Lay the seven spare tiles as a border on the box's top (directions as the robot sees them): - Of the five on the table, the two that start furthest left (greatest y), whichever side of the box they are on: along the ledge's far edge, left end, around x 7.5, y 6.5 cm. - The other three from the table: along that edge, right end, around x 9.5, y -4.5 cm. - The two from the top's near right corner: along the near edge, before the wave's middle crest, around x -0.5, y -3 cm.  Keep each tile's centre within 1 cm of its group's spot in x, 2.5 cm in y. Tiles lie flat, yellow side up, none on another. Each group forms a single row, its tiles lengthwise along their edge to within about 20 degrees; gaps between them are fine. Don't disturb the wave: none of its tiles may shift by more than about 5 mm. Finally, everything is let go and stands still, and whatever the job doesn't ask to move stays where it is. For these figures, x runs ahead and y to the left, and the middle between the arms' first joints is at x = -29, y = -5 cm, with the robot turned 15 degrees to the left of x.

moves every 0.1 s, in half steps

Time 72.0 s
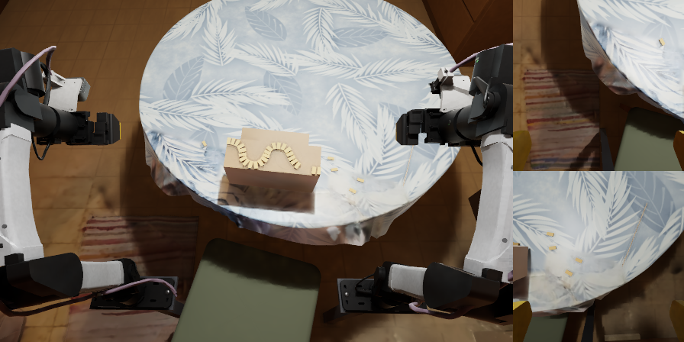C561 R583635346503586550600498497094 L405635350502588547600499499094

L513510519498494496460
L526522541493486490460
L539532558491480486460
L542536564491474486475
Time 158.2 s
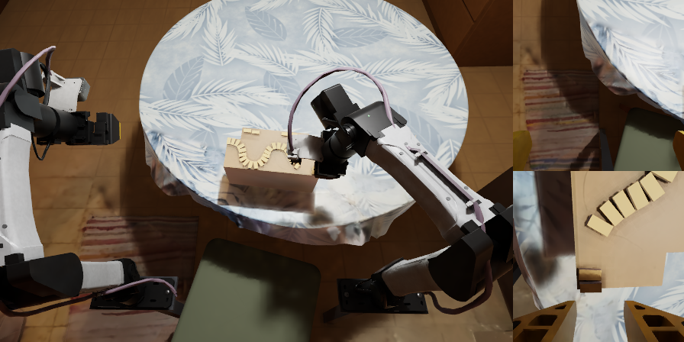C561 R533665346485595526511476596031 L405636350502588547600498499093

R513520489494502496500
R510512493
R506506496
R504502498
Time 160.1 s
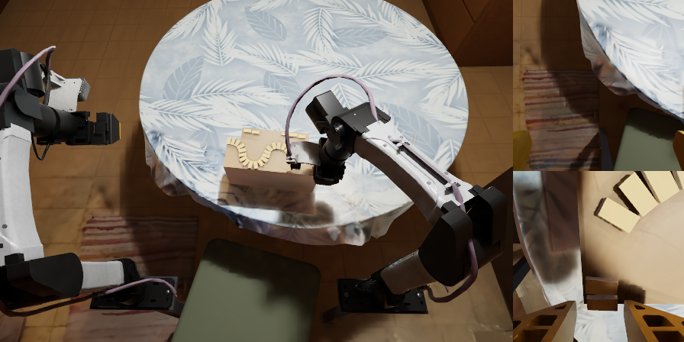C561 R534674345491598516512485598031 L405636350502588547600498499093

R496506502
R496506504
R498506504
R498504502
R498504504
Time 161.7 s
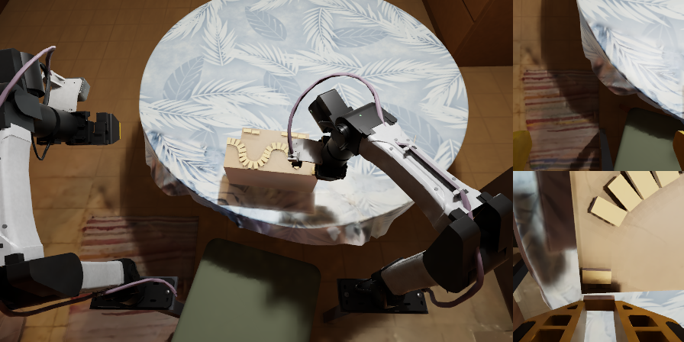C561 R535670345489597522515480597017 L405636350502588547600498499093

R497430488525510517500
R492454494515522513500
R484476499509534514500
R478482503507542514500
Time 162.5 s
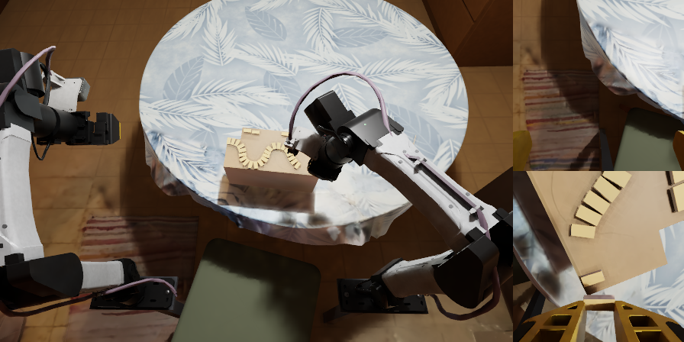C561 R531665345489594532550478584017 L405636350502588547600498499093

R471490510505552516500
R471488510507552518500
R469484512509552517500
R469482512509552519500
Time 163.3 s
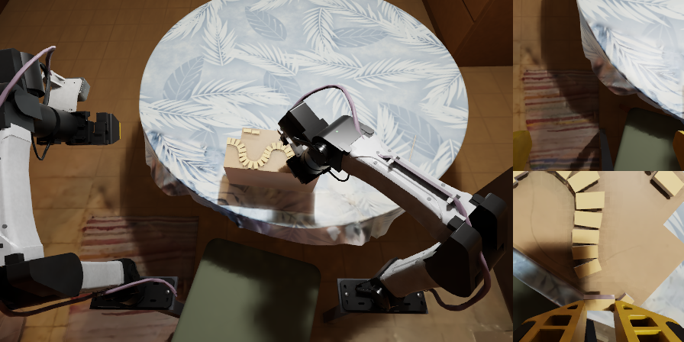C561 R523669345496593536586485548017 L405636350502588547600498499093

R463478514513552523500
R463476514515552523500
R463476512516552525500
R463476510516550525500
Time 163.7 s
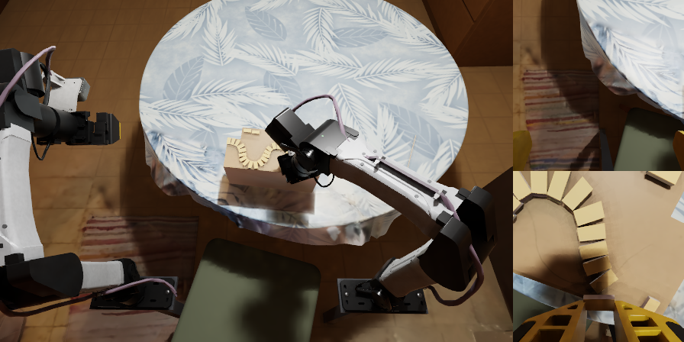C561 R519671345498592539596491525017 L405636350502588547600498499093

R465476510516548525500
R467476510515544523500
R471474512515538519500
R471474512515532517500
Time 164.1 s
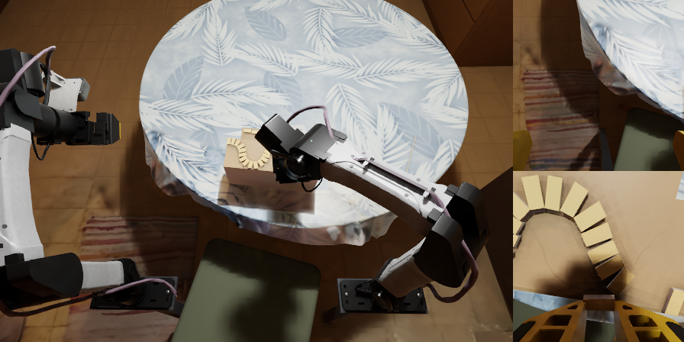C561 R515672345501591541600498504017 L405636350502588547600498499093

R473476512515530517500
R473478510515528517500
R474478508515526515500
R478476507513516511500
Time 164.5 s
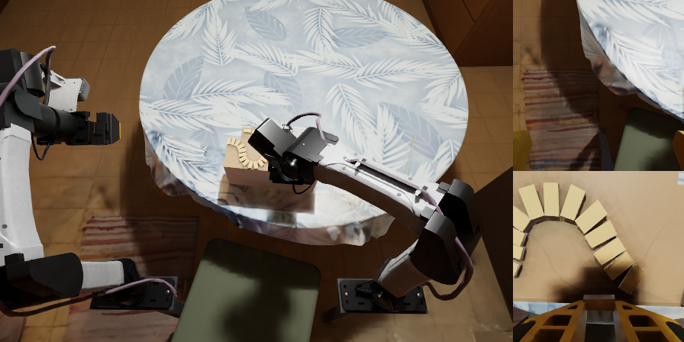C561 R513673345502590543600502491017 L405636350502588547600498499093

R483474509513510509500
R485472511512504507500
R484470509510502505500
R486472507510500505500
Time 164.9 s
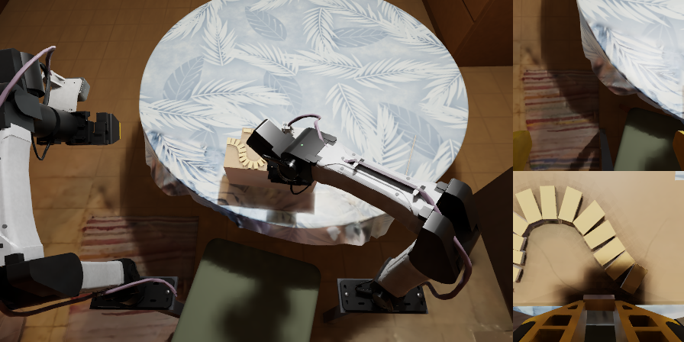C561 R513673345503590544599504487017 L405636350502588547600498499093

R486472507510498505500
R490476507508498504500
R492478506506498504500
R496484504
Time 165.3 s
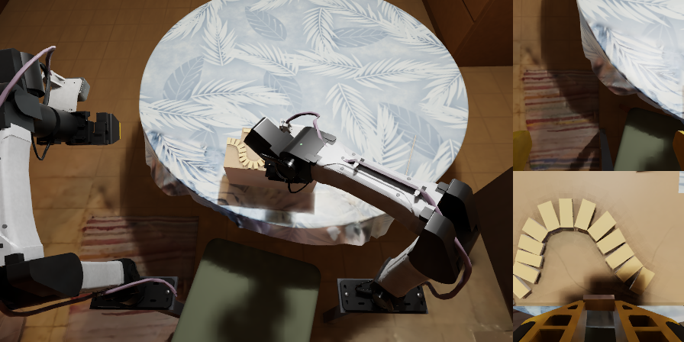C561 R511671346501588547599506487017 L405636350502588547600498499093

R500492500
R500494498
R500494498
R500494498
R502496500
R502496500
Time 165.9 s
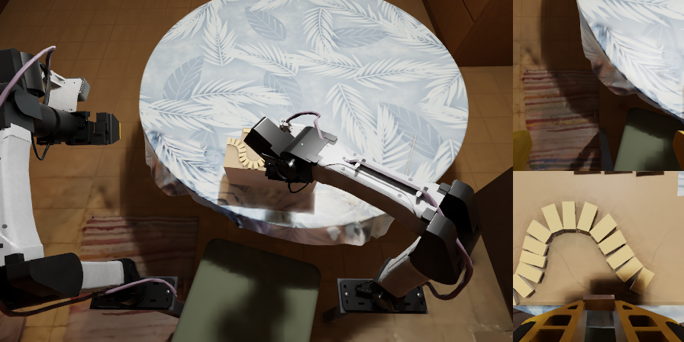C561 R511670346500588548599507487017 L405636350502588547600498499093

hold
hold
hold
hold
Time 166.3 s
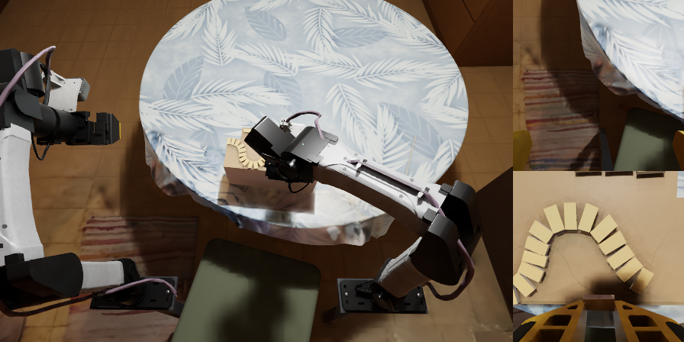C561 R511669346500588548599507488017 L405636350502588547600498499093

R498510498498500498500
R498516498498500496500
R496518496
R496524496496500494500
R498530498494500492500
R500536500493500490500
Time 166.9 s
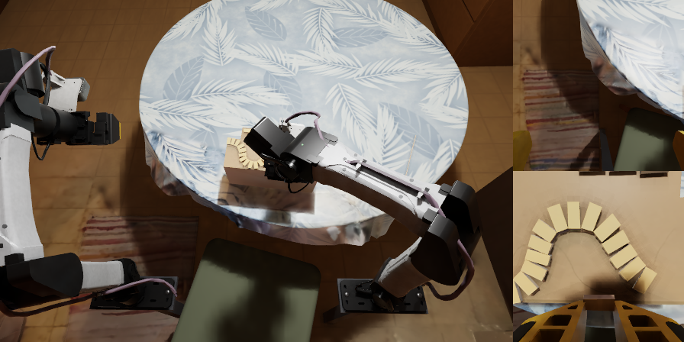C561 R510670346500588548599507488017 L405636350502588547600498499093

R500540500491500490500
R500536498493500490500
R500532498493500490500
R500530498494500492500
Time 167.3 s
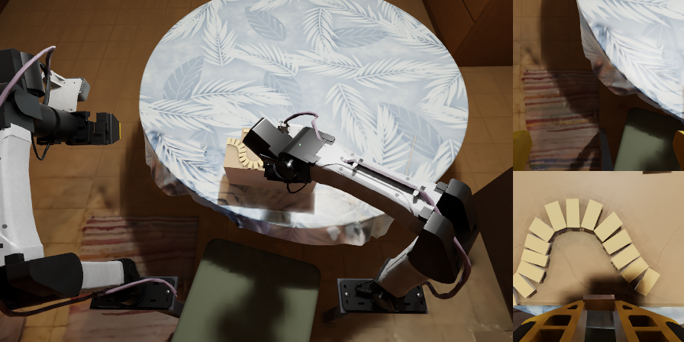C561 R510671347501588547599506488017 L405636350502588547600498499093

R500530498494500492500
R502528498494500492500
R502528498494500492500
R502524498496500494500
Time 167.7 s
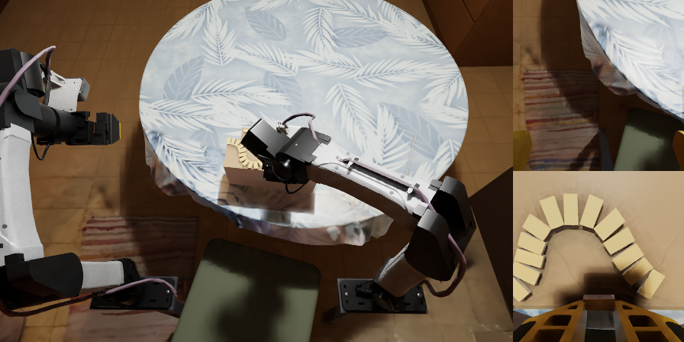C561 R510673347502589546599504488017 L405636350502588547600498499093

R502514498
R502508496
R502508496
R502508498
R504508498
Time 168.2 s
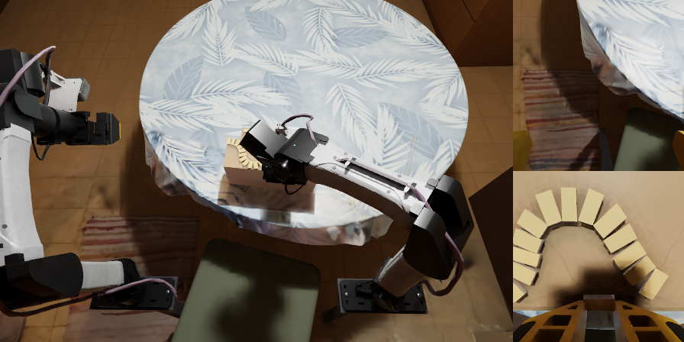C561 R510674346503589545599503488017 L405636350502588547600498499093

R502504498
hold
hold
R502502500500502500514
R502502500498502500510
